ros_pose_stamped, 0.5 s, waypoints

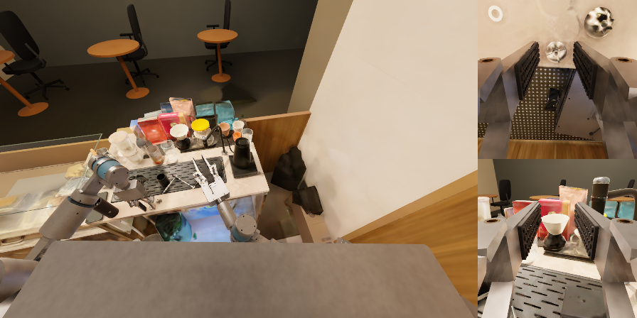R 489 176 229, 87 50 0, 50 -87 0, 34. L 358 436 16, 0 0 -100, 27 -96 0, 34. Base. Camera 55 1 781, 62 0 -78, 1 -100 0
right_pose: {position: {x: 0.4892, y: 0.1762, z: 0.2295}, orientation: {x: -0.683, y: -0.183, z: -0.683, w: 0.184}}
right_gripper: {position: 0.0337}
left_pose: {position: {x: 0.3580, y: 0.4357, z: 0.0165}, orientation: {x: -0.991, y: -0.134, z: -0.002, w: 0.000}}
left_gripper: {position: 0.0341}
base: {forward: 0.0000, left: 0.0000, turn_left: 0.000}

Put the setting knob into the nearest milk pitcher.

right_pose: {position: {x: 0.4887, y: 0.1767, z: 0.2295}, orientation: {x: -0.683, y: -0.183, z: -0.683, w: 0.184}}
right_gripper: {position: 0.0349}
left_pose: {position: {x: 0.3585, y: 0.4361, z: 0.0139}, orientation: {x: -0.991, y: -0.132, z: 0.000, w: 0.000}}
left_gripper: {position: 0.0357}
base: {forward: 0.0000, left: 0.0000, turn_left: 0.001}
